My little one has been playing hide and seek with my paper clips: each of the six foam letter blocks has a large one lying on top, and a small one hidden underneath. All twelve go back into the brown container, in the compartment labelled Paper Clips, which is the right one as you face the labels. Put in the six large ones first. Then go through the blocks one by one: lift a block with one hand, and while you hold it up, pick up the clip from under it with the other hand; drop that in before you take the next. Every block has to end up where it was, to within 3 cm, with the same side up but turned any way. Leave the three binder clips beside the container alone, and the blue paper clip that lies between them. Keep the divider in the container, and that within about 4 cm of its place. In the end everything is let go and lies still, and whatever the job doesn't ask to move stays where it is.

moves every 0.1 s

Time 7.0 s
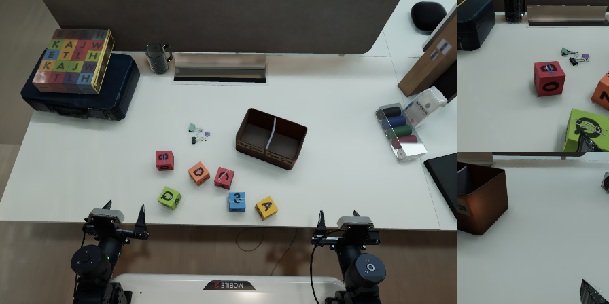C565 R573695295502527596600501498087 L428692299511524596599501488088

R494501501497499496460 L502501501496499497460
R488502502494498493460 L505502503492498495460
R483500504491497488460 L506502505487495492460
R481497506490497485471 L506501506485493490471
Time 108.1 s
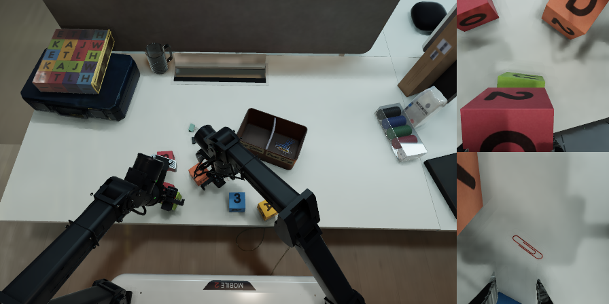C565 R496716324502600499574499567026 L452696309511594531594500467044

R500500500499456500500
R501503502499456500500
R501506504499466500500
R501509505500473500500
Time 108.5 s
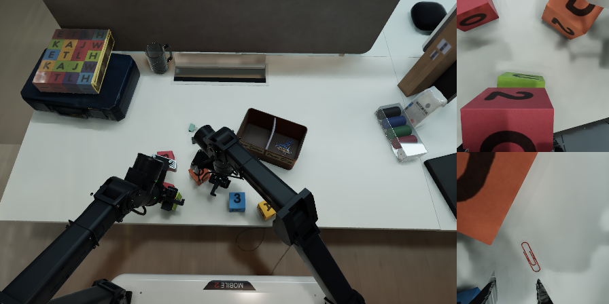C565 R496718325502600499537500593026 L452696309511594531594500467044

R502509506500476500500
R501509506500476501500
R502510506500478501500
R501507504500484501500
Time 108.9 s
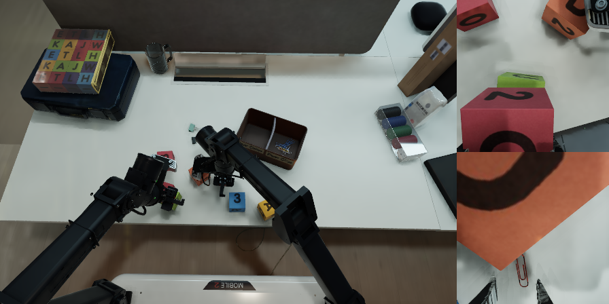C565 R497721327502600499511500599026 L452696309511594531594500467044

R500506502499491500500
R500506501499495500500
R501507500499497500500
R501507500500497501500
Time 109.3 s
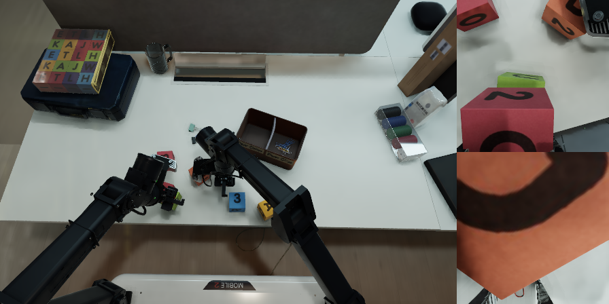C565 R497723327502600499505501600026 L452696309511594531594500467044

R501507501
R500507501499498501473
R500507501499499500473
R500507497498499500486
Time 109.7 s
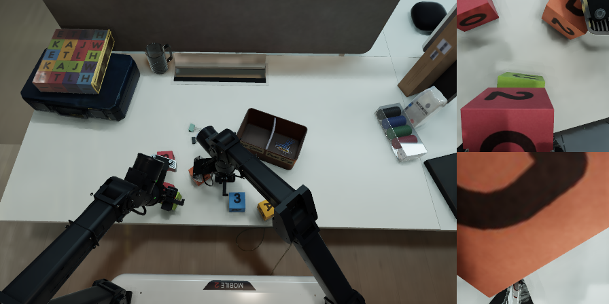C565 R497723328501600501504499600005 L452696309511594531594500467044

R501507497498499500495
R501507497498499500495
R501507497498499499495
R501507497
R501507497
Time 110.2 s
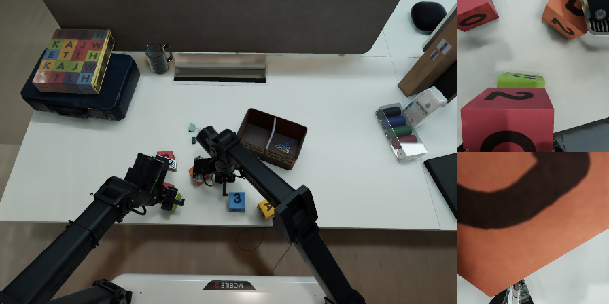C565 R497723328501600501503499600005 L452696309511594531594500467044

R501507497
R501507497
R501498497498500500495
R501490497
R502478497502502503495
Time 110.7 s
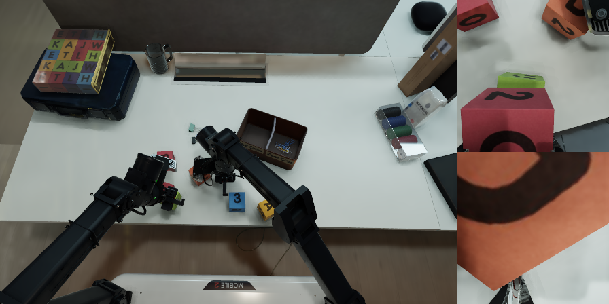C565 R497723328502600501503499600005 L452696309511594531594500467044

R502467499505504506495
R504459505509505508495
R507458509510505509495
R515465512509506507495
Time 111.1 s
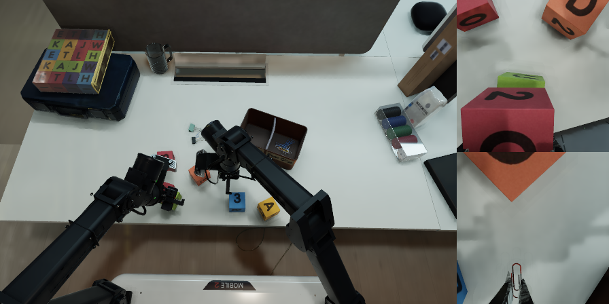C565 R499709328494599510509491599005 L452696309511594531594500467044

R519469514508506507495
R523473516508506506495
R526476518508505505495
R528479519508505504495 L504493501
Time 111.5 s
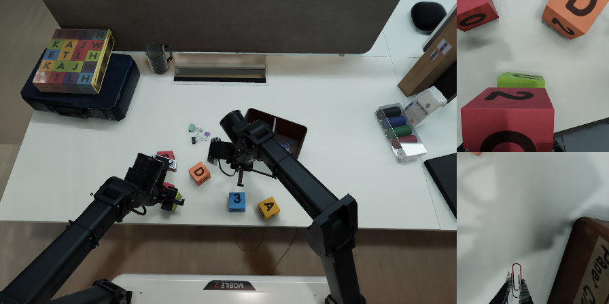C565 R509701334490598519518483597005 L452696309511594531594500467044

R528481518507504504495 L507487502
R528481518506504503495 L518488506
R528481518506504503495 L527493508
R528481517504504502495 L533498510
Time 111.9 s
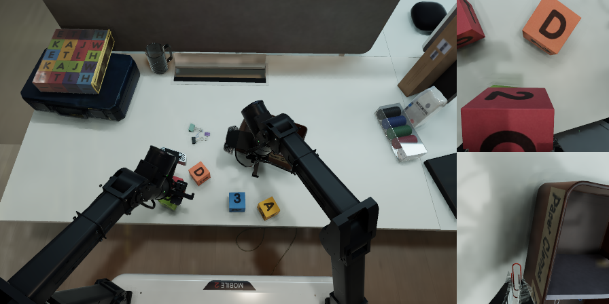C565 R520696340489596526525477594005 L460691312512594532594499465044

R528481517503504502495 L532500511
R529481516502504501495 L532502511
R529482515501504500495 L532502511
R529484515499504500495 L532501511
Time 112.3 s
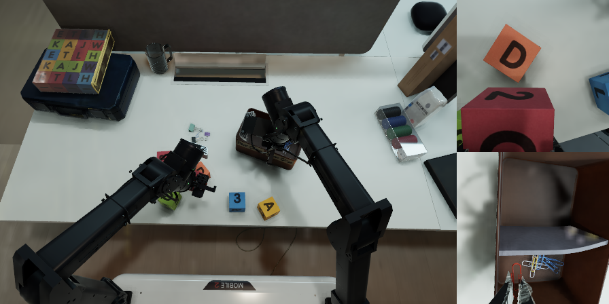C565 R530690346491595530530474592005 L472691316512594531594499465044

R530488515497504499495 L532501512
R530497513495504499495 L532503511
R530503512495503499495 L532504511
R523516508494503499495 L530509510
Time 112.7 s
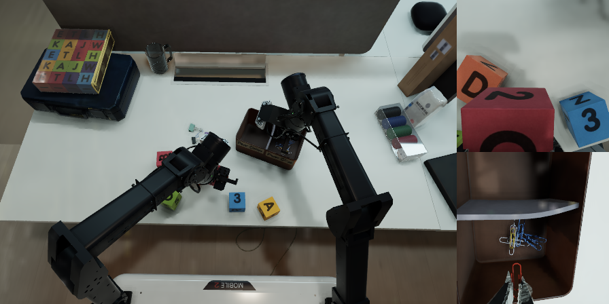C565 R543689353495596526536478590005 L487691321512594531594499466044

R516526506493504500495 L529514510
R506532502492504500495 L522524508
R502534500492504501495 L518530507
R500531499493504501495 L510532505
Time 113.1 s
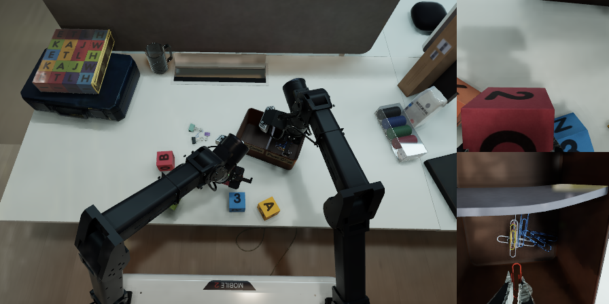C565 R546701353498599516540486591005 L496700324511595530594500466044

R500527500494504501495 L505530503
R500522501495504501495 L501525502
R499512501498503501495 L501515502
R499509501499502501495 L500513501
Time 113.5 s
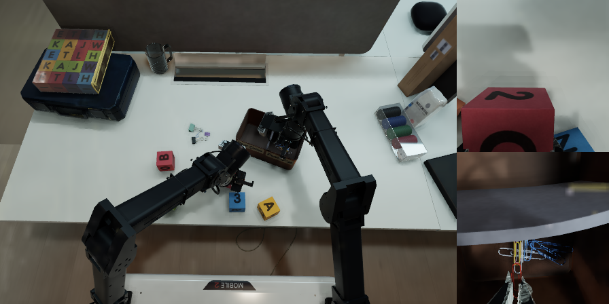C565 R546709353499599510544491589005 L497707325512594531594500466044

R499508501 L499513500
R499509500 L498515500
R499509500499500501495 L498513500
R499506501 L498511500
